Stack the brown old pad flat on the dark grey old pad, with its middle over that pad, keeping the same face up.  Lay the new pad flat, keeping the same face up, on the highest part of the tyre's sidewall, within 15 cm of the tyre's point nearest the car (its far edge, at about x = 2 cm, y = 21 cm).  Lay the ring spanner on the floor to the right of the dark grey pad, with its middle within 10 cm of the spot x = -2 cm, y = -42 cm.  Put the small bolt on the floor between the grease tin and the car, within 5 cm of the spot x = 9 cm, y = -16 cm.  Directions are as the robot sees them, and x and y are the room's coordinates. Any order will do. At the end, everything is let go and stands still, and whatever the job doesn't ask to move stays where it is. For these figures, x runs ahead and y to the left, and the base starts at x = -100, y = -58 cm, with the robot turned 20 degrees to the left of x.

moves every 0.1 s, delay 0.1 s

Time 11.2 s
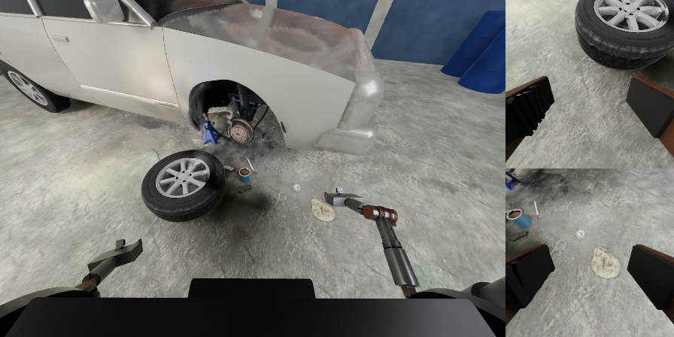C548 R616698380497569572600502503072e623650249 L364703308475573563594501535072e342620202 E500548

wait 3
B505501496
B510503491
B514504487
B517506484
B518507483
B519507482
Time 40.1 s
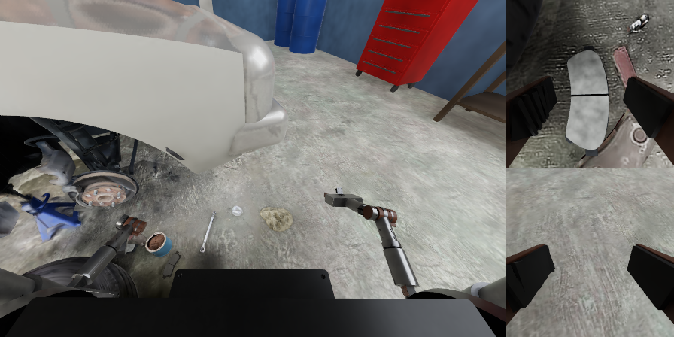C549 R613701378498569572600502501072e618653248 L327739316455588487473500596067e372650253 E500548

L500508500
L500504500500500500460
L500501500500499500460
L500500500500499500460
L500500500500500500460
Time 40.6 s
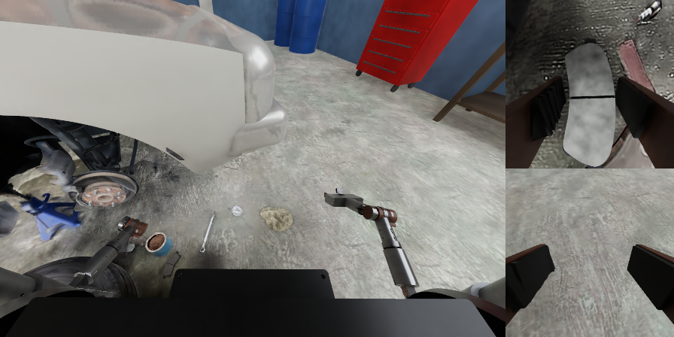C549 R613701378498569572600502501072e618653248 L327742316455588487473500596049e372650254 E500548

L500500500500500500460
L500494500
L501487501
L501480501
L502476502
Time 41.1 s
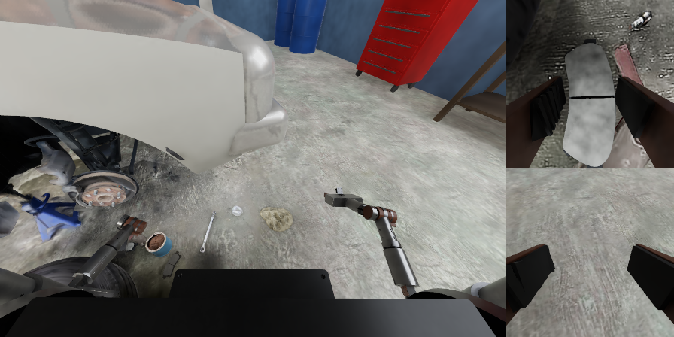C549 R613701378498569572600502501072e618653248 L327738316455588487472500596049e372650253 E500548

L502478502
L502480502
L501489501
L500498500
hold
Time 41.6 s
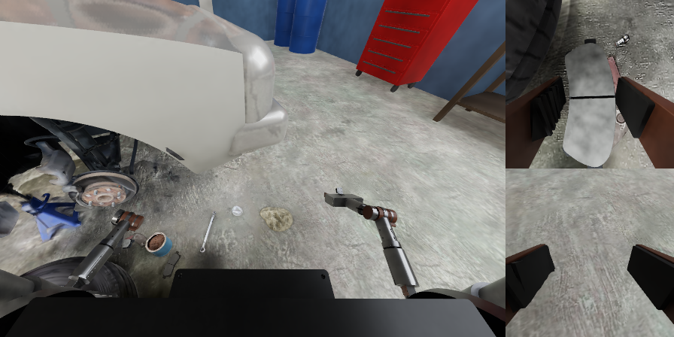C549 R613701378498569572600502501072e618653248 L328729317455588487472499596049e371650251 E500548

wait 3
L497488500
L494476501
L489465501500502500490
L486455500500503501490
L483448494500504502490
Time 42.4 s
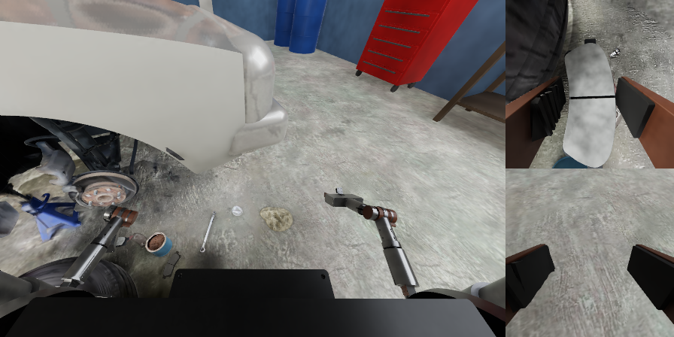C549 R613701378498569572600502501072e618653248 L325717317455588487474500597049e369649249 E500548

L481446489500505503490
L477456475500505503490
L476467464500505503490
L476480460499504502490
L474487460500503502490
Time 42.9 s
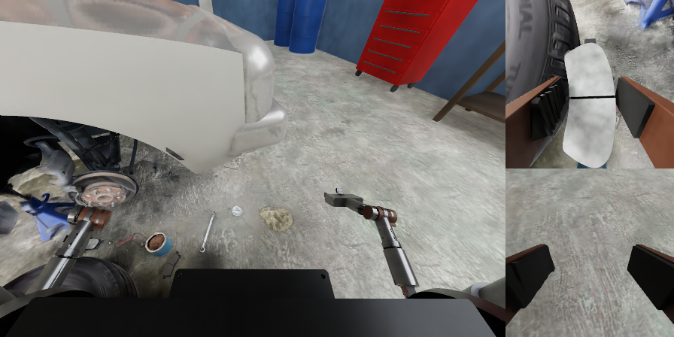C549 R613701378498569572600502501072e618653248 L314695305450586491483500599049e361646236 E500548

L475493465499503502490
L475495468499503502490
L477499473e500492474
L480503476499501501490e503495479
L486509484
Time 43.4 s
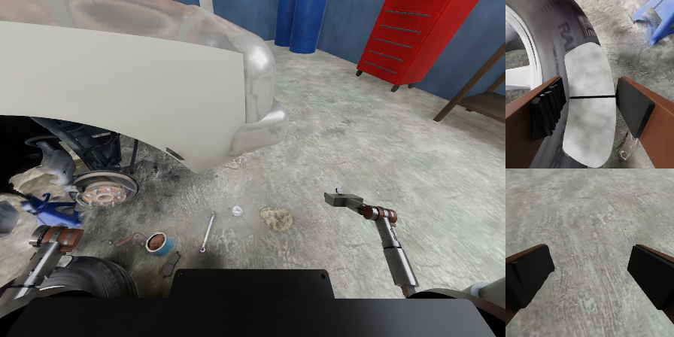C549 R613701378498569572600502501072e618653248 L301692288447585494488500599049e357640219 E500548

L490513488
L495512494
L498509496
L499505499500501500518
L500502500500500500518
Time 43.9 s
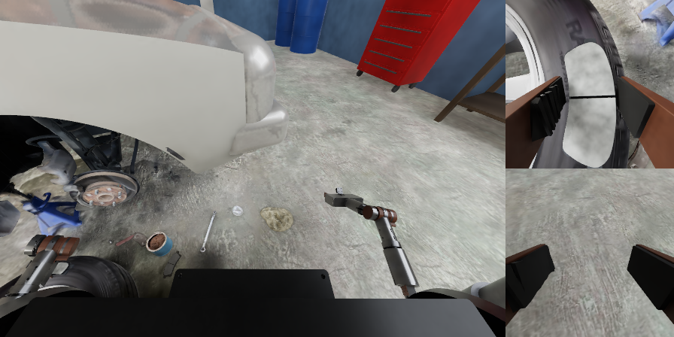C549 R613701378498569572600502501072e618653248 L298697285447585493489501599051e358639215 E500548

L500500500500500500512e504502501
hold
hold
hold
hold
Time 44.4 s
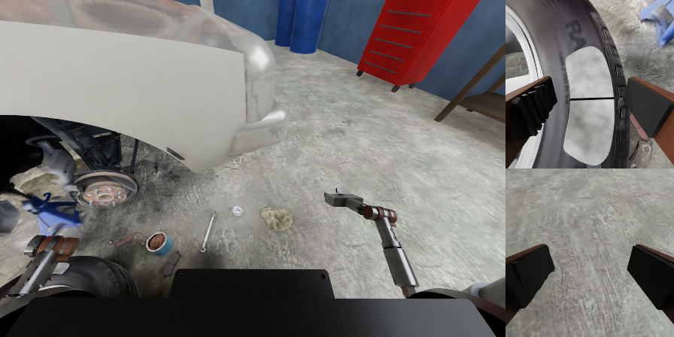C549 R613701378498569572600502501072e618653248 L298697285447584494489500599067e358639215 E500548

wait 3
L500489503500502500500
L501477506500504499500
L504483526501512495500
L506493544501520493500
L507505550499526491500
L507515550498530489500
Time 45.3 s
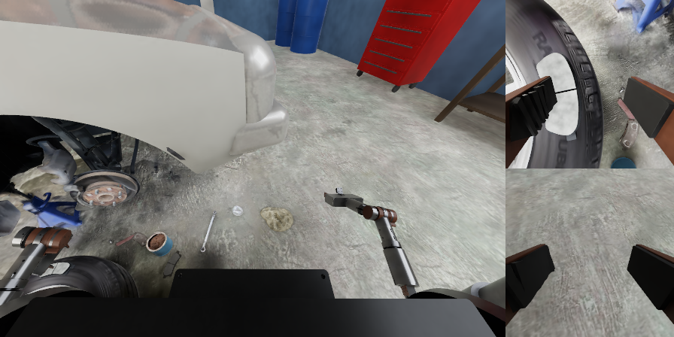C549 R613701378498569572600502501072e618653248 L300692298454589505512500599067e350636219 E500548

L505523547496531489480
L503529543495531490480e467484528
L500538533494528492493e472486529
L498544526494526493500
L495543515495517495500
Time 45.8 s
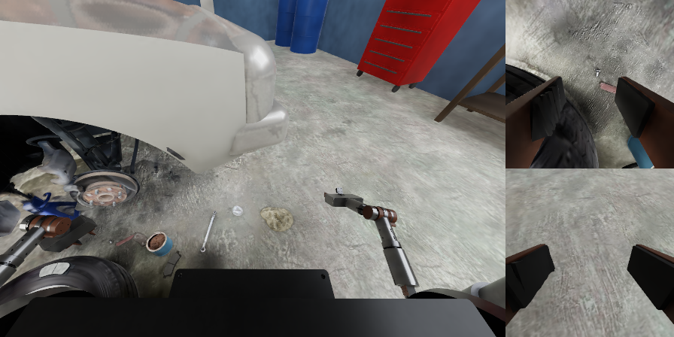C549 R613701378498569572600502501072e618653248 L303708320480597517565500576049e334629232 E500548

L493538511497510497500
L496533507499505499500
L496526504
L499514502
L500503500
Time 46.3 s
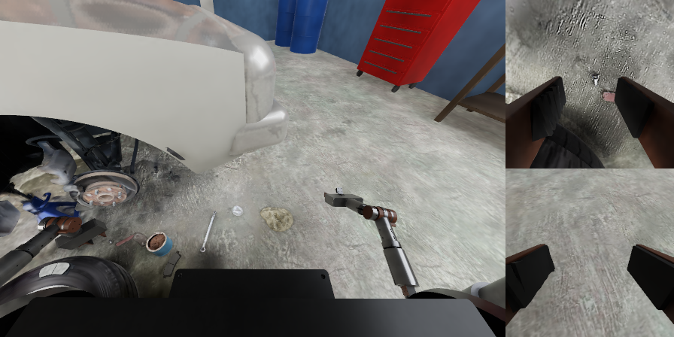C549 R613701378498569572600502501072e618653248 L300725325485598516574500567048e331628243 E500548

hold
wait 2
L501512505500498500495
L502523510499496499495
L503527509499496499500
L502527506500496500500
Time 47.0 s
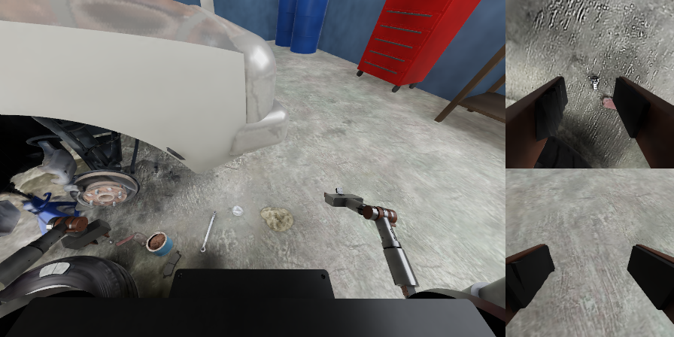C549 R613701378498569572600502501072e618653248 L300732327485598514572501569045e334630248 E500548

L502524502
L502520501
L501514501
L501511501
L500505500500500500460
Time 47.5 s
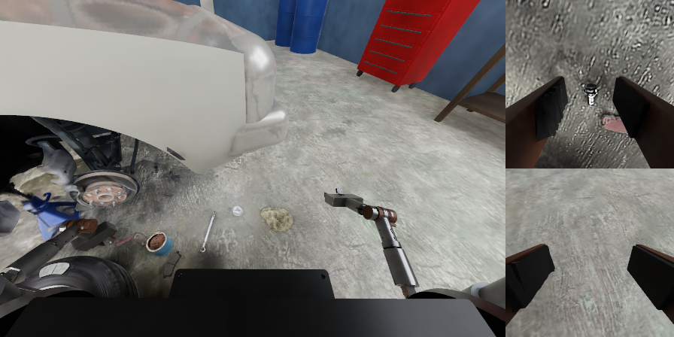C549 R613701378498569572600502501072e618653248 L300742328485598514570501571045e338633254 E500548

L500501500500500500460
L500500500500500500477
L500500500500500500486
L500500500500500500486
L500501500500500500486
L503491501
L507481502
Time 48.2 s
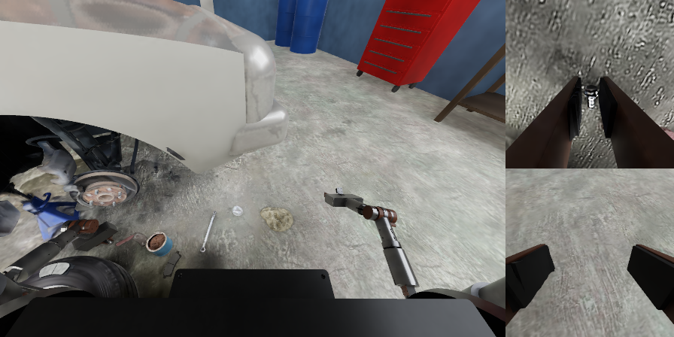C549 R613701378498569572600502501072e618653248 L301742328485598514570501571016e338634255 E500548

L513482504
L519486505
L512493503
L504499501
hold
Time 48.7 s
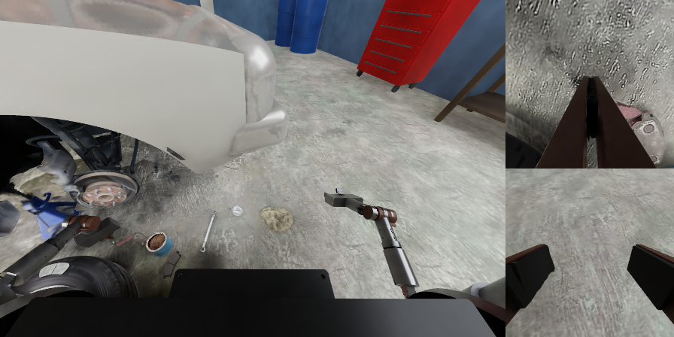C549 R613701378498569572600502501072e618653248 L307735331485598515570500571000e338634251 E500548

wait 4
L499500500499500499540
L497500499498500498540
L497499500499500499527
L497499499499500499500
L498500499
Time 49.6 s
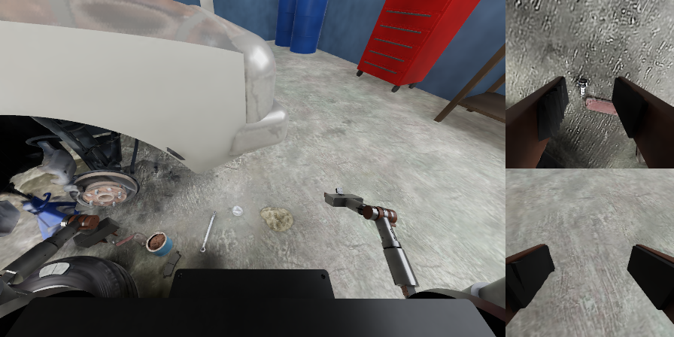C549 R613701378498569572600502501072e618653248 L306736330487598513570500571044e337633252 E500548

L498500500499500499500
L498500499498500498500
L497500499
L497499500499500499500
L498500499498500498500
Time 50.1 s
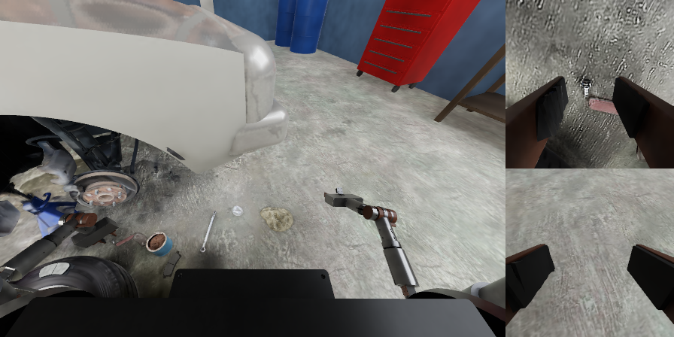C549 R613701378498569572600502501072e618653248 L305736329489599510570500572044e336632254 E500548

L498500499
L498499500
L498500499499500498500
L497500499498500498500
L497499500
